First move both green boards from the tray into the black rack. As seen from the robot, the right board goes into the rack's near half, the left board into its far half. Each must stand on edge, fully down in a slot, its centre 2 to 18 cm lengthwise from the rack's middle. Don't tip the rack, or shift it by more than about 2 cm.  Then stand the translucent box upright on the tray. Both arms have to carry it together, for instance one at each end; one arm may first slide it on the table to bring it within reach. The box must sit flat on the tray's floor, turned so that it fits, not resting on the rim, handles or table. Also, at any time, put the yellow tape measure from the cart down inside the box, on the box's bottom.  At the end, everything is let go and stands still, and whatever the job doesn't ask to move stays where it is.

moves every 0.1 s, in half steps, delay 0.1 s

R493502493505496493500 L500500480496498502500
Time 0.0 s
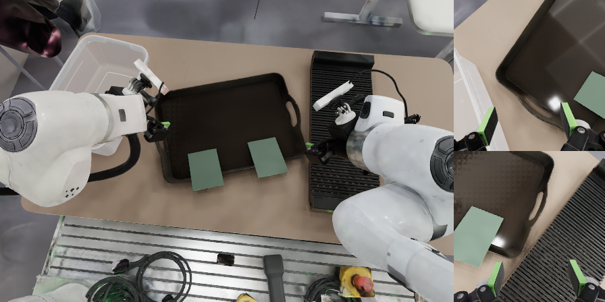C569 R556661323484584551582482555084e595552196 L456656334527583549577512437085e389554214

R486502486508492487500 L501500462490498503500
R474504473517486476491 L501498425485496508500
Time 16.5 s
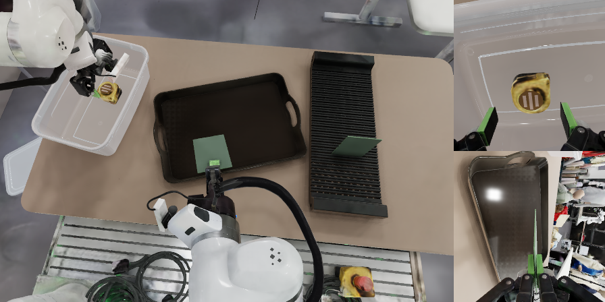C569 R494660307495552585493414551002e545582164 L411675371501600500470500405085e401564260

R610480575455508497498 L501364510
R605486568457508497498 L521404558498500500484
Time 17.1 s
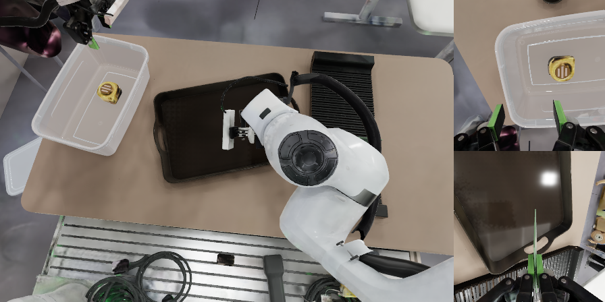C569 R530655330504585552500448585002e579554204 L419650390501600500470501405064e404571270

R603482570456508499498 L513532539498498500491
R604484574456508499498 L501528508
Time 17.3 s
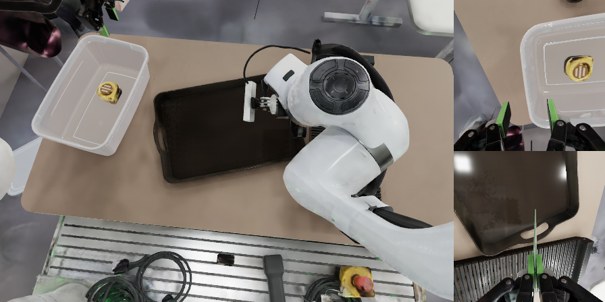C569 R541653337506592538502462592002e585554212 L422652397500600499470500404052e406578278

R606484575457510497498 L502506504
R604482574457510497498 L502494498
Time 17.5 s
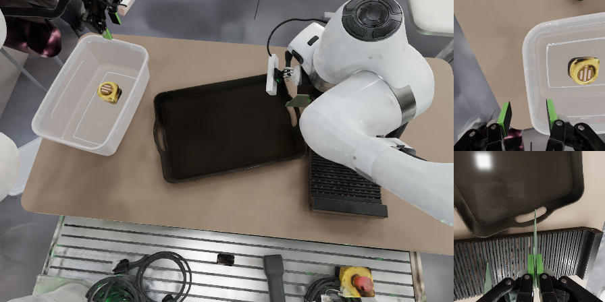C569 R553652344507597522506477597002e590556223 L422655398501600500471500404051e406579279

R608484573459510497498
R603502552469506498498
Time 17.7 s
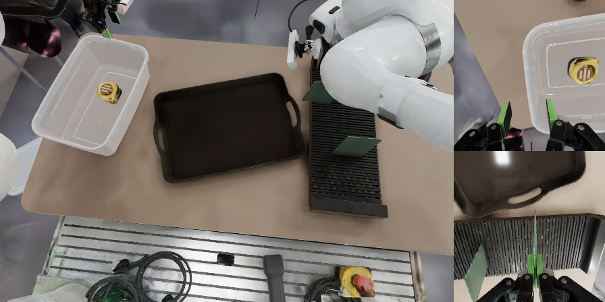C569 R564651352508599507509492599002e597561236 L422654398501600500471500404051e406579279

R595520533479504497498
R567530508494502497498
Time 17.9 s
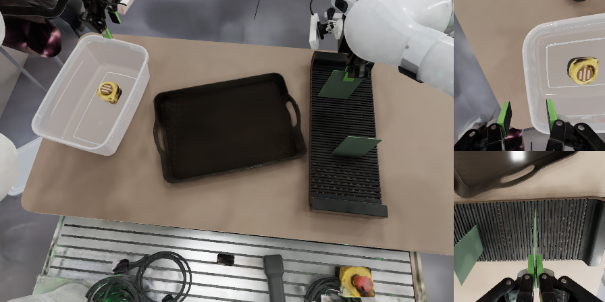C569 R575652357508600496511503599002e602566245 L422654398501600500471500404051e406579279

R550526500
R526516497
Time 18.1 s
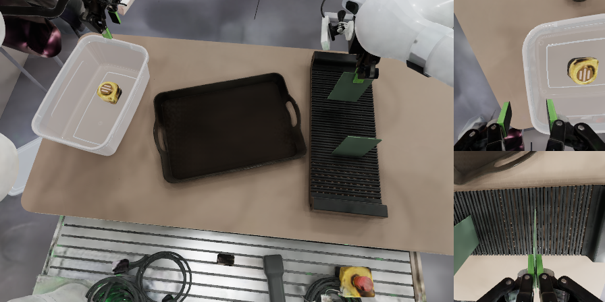C569 R581655357509599494512505599002e604568247 L422654398501600500471500404051e406579279

R508506497
R496496500
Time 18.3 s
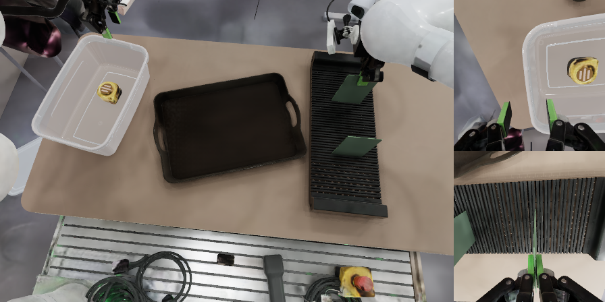C569 R584657357509599494512505599002e605567246 L422654398501600500471500404051e406579279

hold
hold
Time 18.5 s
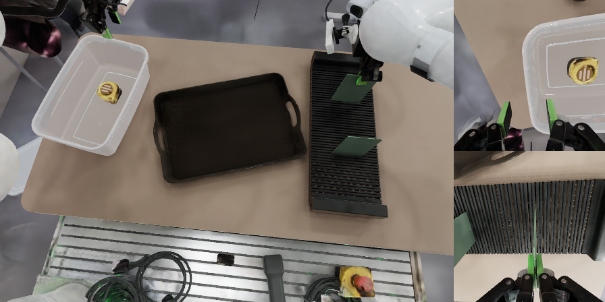C569 R583656357509599494512504599002e604567246 L422654398501600500471500404051e407579279

hold
R504510503500500496498
R505522507
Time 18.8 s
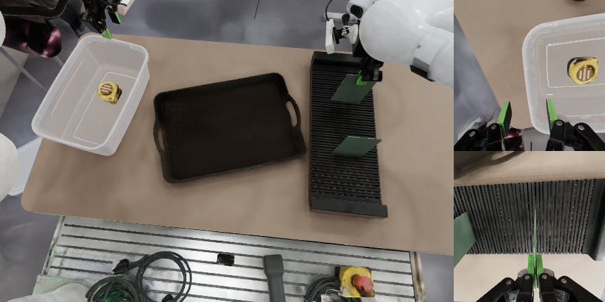C569 R583656357509599494512504599002e604568246 L422654398500600500471500404051e407579279

R501524508
R501516506
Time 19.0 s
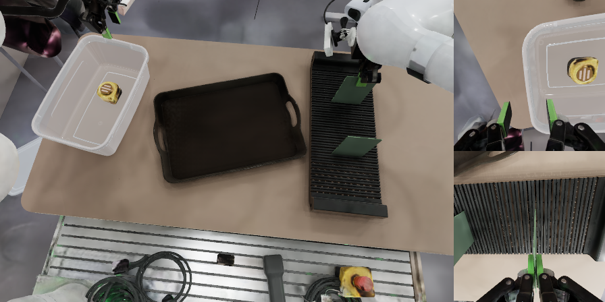C569 R584659357510599494512505599002e604568247 L422654398500600500471500404051e407579279

R502506502
R500506502
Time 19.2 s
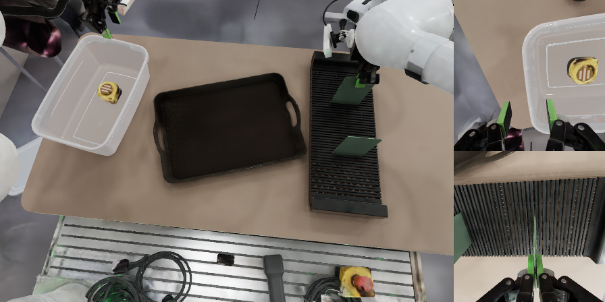C569 R584660358510599494512505599002e605569248 L422654398500600500471500404051e407579279

R500506502
R500506502
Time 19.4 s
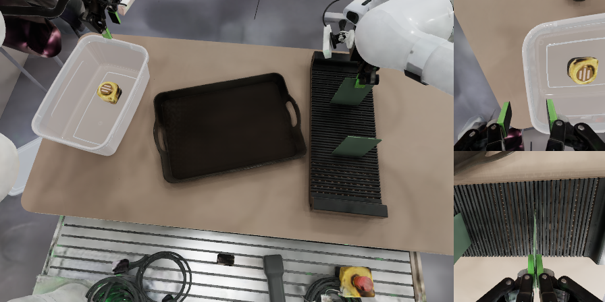C569 R584661358510599494512505599002e605569248 L422654398500600500471500404051e407579279

R500504498
R500504496
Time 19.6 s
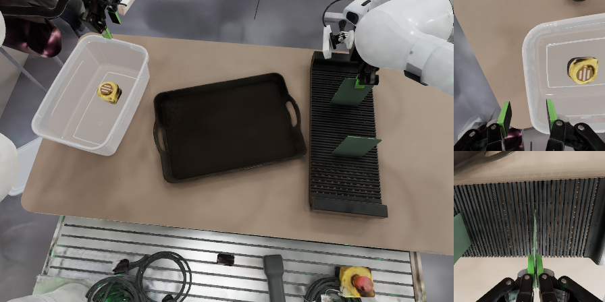C569 R584661358510599494512505599002e605569248 L422654398500600500471500404051e407579279

R499500494
R499500492
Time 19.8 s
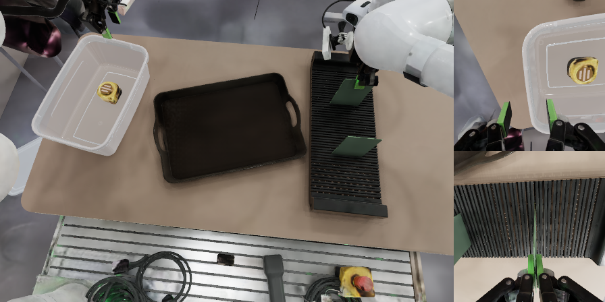C569 R584661357511599494512505599002e605569247 L422654398500600500471500404051e407579279

R499502494
R500504496
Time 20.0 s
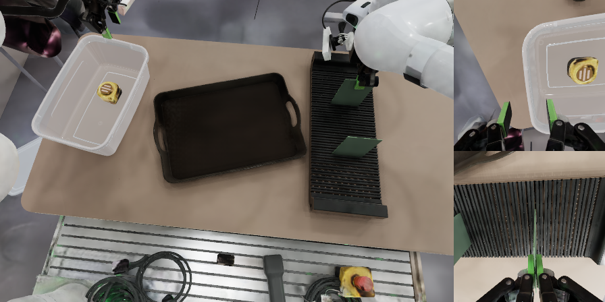C569 R584661357511599494512504599002e604568247 L422654398500600500471500404051e407579279

R500504500
R499502504
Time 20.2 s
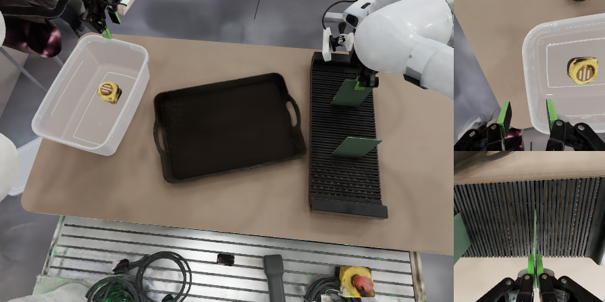C569 R584661357511599494512504599002e604568247 L422654398500600500471500404051e407579279

R499502506
R499502508
R499504504
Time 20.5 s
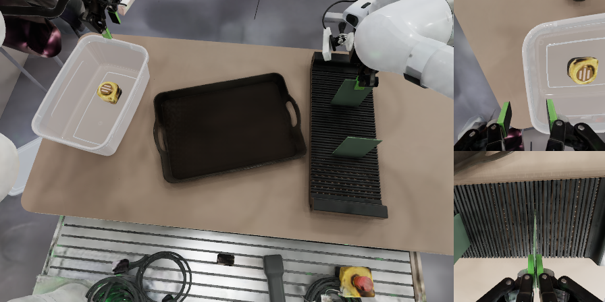C569 R584662357510599494512505599002e605568247 L422654398500600500471500404051e407579279

R498506502
R500506502
